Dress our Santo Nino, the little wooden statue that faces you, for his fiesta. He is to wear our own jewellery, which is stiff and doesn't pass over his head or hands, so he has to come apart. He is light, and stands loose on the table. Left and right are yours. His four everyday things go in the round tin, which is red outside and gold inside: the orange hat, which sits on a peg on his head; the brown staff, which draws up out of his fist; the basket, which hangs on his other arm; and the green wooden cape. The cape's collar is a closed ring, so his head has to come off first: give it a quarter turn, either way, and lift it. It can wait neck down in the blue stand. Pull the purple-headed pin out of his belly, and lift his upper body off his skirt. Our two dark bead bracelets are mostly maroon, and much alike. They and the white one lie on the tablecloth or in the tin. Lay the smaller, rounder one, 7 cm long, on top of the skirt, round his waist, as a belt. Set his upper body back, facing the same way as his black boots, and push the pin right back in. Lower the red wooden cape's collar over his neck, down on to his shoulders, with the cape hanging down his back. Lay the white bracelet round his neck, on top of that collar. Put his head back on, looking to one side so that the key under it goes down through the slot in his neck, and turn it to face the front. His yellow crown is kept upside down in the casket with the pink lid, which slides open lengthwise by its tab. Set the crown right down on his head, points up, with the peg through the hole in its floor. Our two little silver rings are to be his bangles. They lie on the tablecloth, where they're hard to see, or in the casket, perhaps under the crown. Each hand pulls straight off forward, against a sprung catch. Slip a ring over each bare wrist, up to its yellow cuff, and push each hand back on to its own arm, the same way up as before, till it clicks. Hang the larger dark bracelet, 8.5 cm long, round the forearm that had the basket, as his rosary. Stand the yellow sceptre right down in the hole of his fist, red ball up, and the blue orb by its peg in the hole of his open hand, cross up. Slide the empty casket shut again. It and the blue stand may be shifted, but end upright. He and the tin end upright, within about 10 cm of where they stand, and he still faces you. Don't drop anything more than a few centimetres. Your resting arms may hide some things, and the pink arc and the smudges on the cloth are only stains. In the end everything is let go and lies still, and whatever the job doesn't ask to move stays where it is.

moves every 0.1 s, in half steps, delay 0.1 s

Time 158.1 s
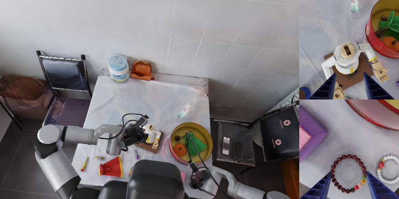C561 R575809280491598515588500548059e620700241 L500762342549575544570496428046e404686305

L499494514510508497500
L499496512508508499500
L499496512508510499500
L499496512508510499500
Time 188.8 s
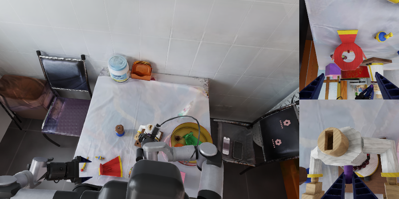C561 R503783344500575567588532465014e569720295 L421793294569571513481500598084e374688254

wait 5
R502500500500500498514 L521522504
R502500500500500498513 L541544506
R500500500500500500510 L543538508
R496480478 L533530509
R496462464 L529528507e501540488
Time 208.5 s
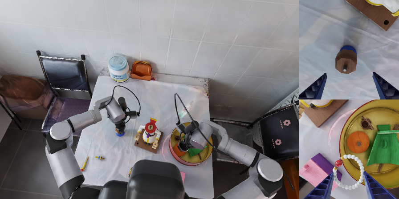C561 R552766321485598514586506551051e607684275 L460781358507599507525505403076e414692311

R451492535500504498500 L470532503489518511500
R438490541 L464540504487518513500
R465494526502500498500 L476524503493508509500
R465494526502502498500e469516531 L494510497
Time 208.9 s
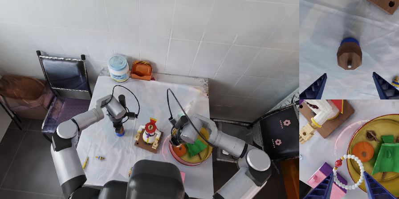C561 R542764328487598514587505550051e600686284 L455787359500600501514501401076e417695312

R451494533502504496500e452520543 L500502496e500512498
R436490539 L500502496e498512498
R462492524 L502504496
R465492526502504500500 L500504498
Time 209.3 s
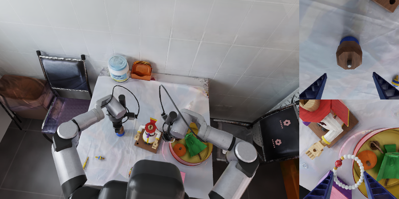C561 R533763334489598515587503548051e590688292 L455787359500600501514501401076e417696312

R449492535500506498500 L500502498
R438490539500504498500
R464494524 L500502496
R464494524502504498500 L500502496
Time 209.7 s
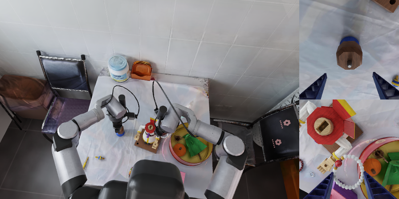C561 R523762340490598515589502546051e580688298 L455787359500600501514501401076e417696312

R451492533502506496500
R440488537502506498500
R467492526500506500500
R472496521500510500500e463510510
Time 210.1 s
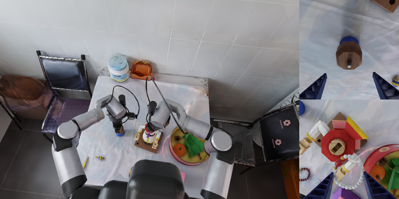C561 R514760346492598517591500542051e570688301 L455787359500600501514501401076e417696312

R468496519500512500500
R461496516500510500500
R474496517500510500500
R479496514500508500500
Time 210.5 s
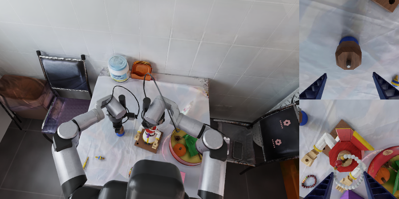C561 R508760349494598517594500535051e563689303 L455787358500600500514501401076e417696312

R489498509
R494506503
R496512500
R496514500
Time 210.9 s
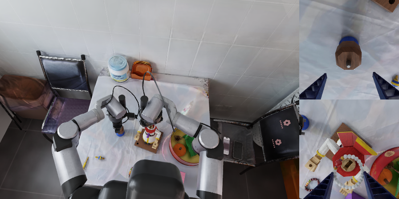C561 R507761351494598517594500533051e560689303 L455787358500600500514500401076e417696312

R498512500
R498512500
R498514498
R498510498
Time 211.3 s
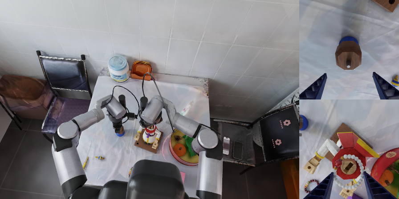C561 R507763351494598517594500533051e559690303 L455787358500600500514500401076e417696312

R498504498
hold
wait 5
R500510500
R500518500
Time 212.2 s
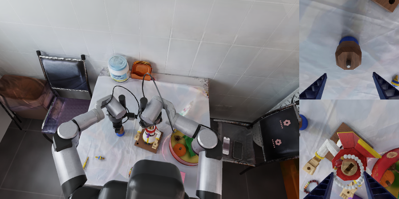C561 R506764351494598517594500533051e559691303 L455787358500600500514500401076e417696312

R502516498
R500512498
R500512500
R500514498
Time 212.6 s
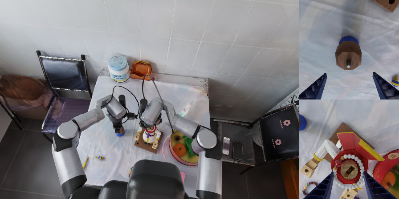C561 R506767351494598517594500533051e559693303 L455787358500600500514500401076e417696312

R502514500
R502514500
R500512500
R500508500
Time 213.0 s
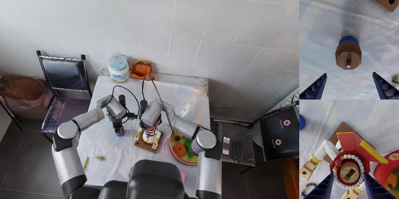C561 R506770351494598517594500533051e559694303 L455787358500600500514500401076e417696312

R502504500500502500514
R502502500500502500510
R502500500500500500505
hold
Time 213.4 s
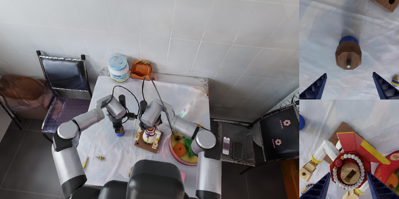C561 R506770351494598517595500533061e559694303 L455787358500600500514500401076e417697312

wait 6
R502476500 L502520502
R504454498 L502540502
R523450488 L500548500
R540464476 L498540502
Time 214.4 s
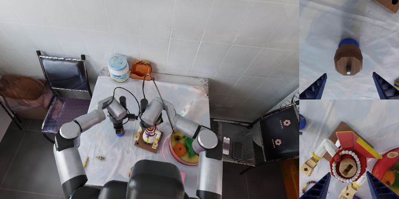C561 R509763350494598517595500533060e562691303 L455793358500600500514500401076e419699313

R541476474 L500530502
R532484475 L500524502
R528490479 L500520502
R522492484 L500516502
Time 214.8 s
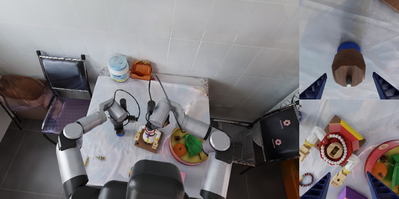C561 R517760345494598518595500533060e571689301 L455799359500600500514500401076e420703313

R519494486 L500512502
R515494488 L500510502
R511494489 L500508500
R509496491 L500506500
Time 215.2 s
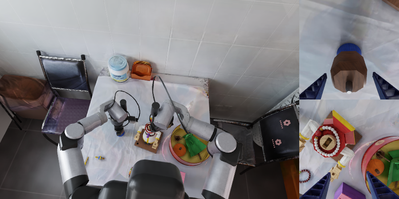C561 R520758343494598517595500533060e576688299 L455801359500600500514500401076e421704313

R509496493 L500506502
R509496493 L500508502
R507496493 L500508502
R505498493 L500506500
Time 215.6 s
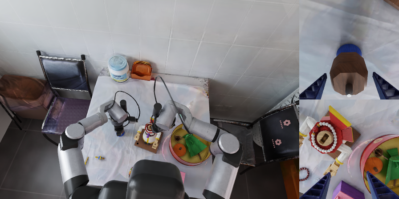C561 R522758342494598517594500533060e578688299 L455802359500600500514500401076e421704313

R504498496 L500502502500500500460
L500500502500500500460
L502500502500500500460
L502500500500500500460
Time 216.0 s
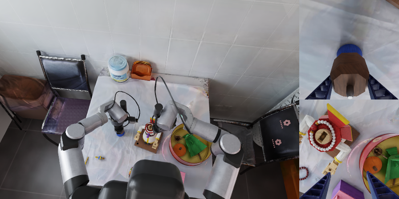C561 R523758341494598517594500533060e579687298 L455802359500600500514500401053e421705313

L502500500500500500460
L500500500500500500460
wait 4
R501514474494510501493 L502484502
R504528447488520501493 L504470502
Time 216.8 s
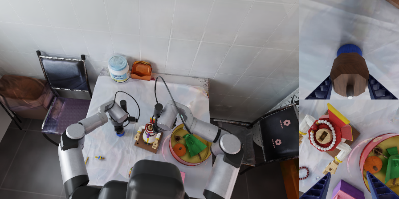C561 R523758339494599516596501529057e579688298 L455802358499600500513500401053e421704313

R507534437486520499500 L506460503
R507536437488520497490 L518456502500504500490
R507536435488520499491 L528452503498508502490
R507536437486518499495 L537450504498508502490
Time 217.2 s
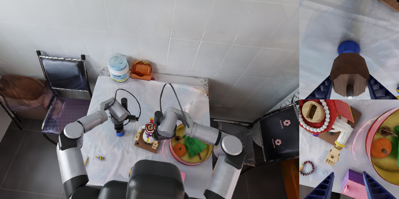C561 R524765326496600507599503513045e582691297 L457793359497600499511499401053e422700314

R508536439486520499491 L541448506498510502490
R505536437488522499491 L545444505498512504490
R507534437488520499495 L547442507498512504490
R505534435486520499491 L549442505498512502490
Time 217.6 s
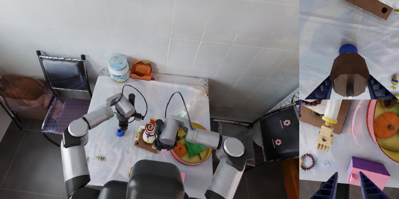C561 R525772313497600498600503496037e586695295 L465783359494600498503498400053e429696316

R507534435486520499492 L548444501500512500490
R507534437488520499500 L550446499498512500490e533488505
R507536437486520499500 L552446495498512498490e533488505
R505536437486520499500e520538480 L554448494500510496490
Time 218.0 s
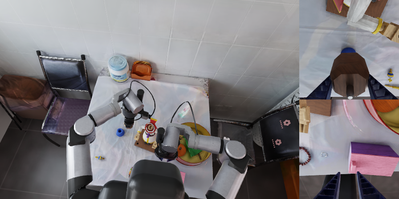C561 R527779300496599489598501480029e590700292 L475772358493600497494496400053e436692317

R505534437488520499500e522538478 L552448493500512496490
R502518464494510501500 L555450488499514494490
R501506492 L555450486499512494490
L555454484499512494490
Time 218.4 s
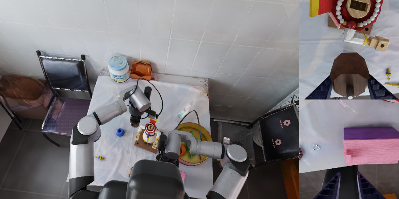C561 R527784292495598483596500471029e592705289 L485762356495600497485496401053e442688317

L559458486501516494490
L561460486502518496490
L559462484502516496490
L535476490502508496490
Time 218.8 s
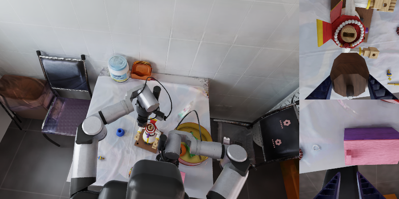C561 R527784292495599484596500472029e592705289 L497755353498600498473498404053e448685317

L529484493502508498490
L535488492502510498490e524482495
L537488492502510498490e523480494
L526490497502508498490
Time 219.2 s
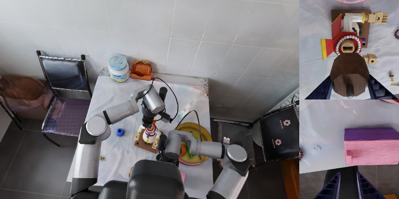C561 R527784292495599484596500472029e592705289 L503752351499600500468499405053e452682316

L522492496502506498490
L514500497
L510508497
L506512499
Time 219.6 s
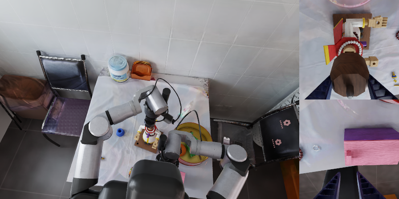C561 R527784292495599484596500471029e592705289 L506752351500600500465500406053e454682316

L502512500
L502512500
L502512502
L502508502
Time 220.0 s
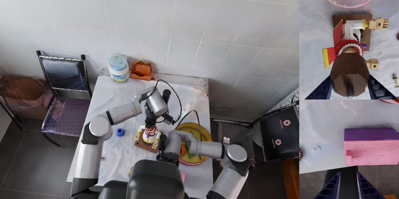C561 R527784292495599484596500471029e592705289 L506755351499600500465500406053e454683316

L502504500
hold
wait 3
L502504500
L504508500500502498490
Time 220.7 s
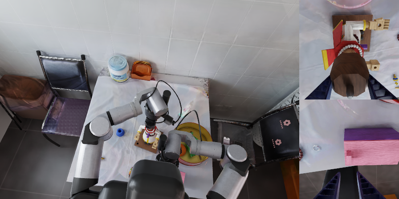C561 R527784292495599484596500471029e592705289 L506756351500600500465500406053e454683316

L502512500
L500512500
L500512500
L500512500
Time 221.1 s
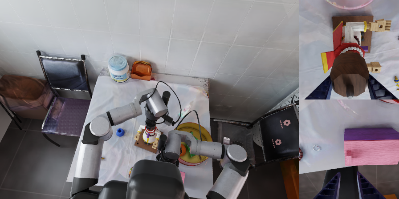C561 R527784292495599484596500471029e592705289 L507758351500600500464500407053e454684316

L500510498
L500510498
L500512500
L500510500
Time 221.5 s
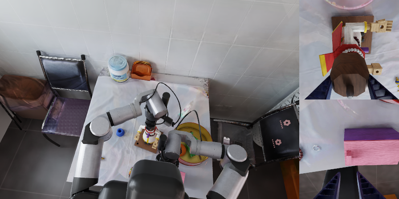C561 R527784292495599484596500471029e592705289 L506760350500600500464500407053e454685316

L502506500
hold
hold
hold
